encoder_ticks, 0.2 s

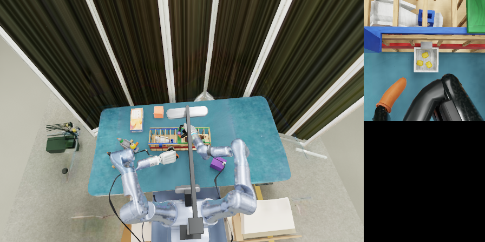R joints 75 -90 28 -84 4 51 -30, 508 29 147, 5 93 -35, 100 -6 -4, 19, tips -35 95 112, -58 112 138, -43 77 79, -57 76 66, -73 78 57. L joints -75 -86 36 -81 86 78 52, 384 99 86, 40 -1 -92, -4 -100 0, 56, tips 16 86 129, 34 138 143, 30 84 80, 44 81 69, 59 84 56. Camera -103 22 1354, 51 -1 -86, -6 -100 -2
2904,1021,2371,1090,2094,2626,1712,19,-35,95,112,-58,112,138,-43,77,79,-57,76,66,-73,78,57,1198,1070,2460,1131,3028,2934,2642,56,16,86,129,34,138,143,30,84,80,44,81,69,59,84,56

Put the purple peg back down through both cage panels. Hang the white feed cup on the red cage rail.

2899,1010,2366,1100,2085,2624,1715,0,-35,95,112,-58,112,138,-43,77,79,-57,76,66,-73,78,57,1198,1070,2460,1131,3028,2934,2642,62,16,86,129,34,138,143,30,84,80,44,81,69,59,84,56
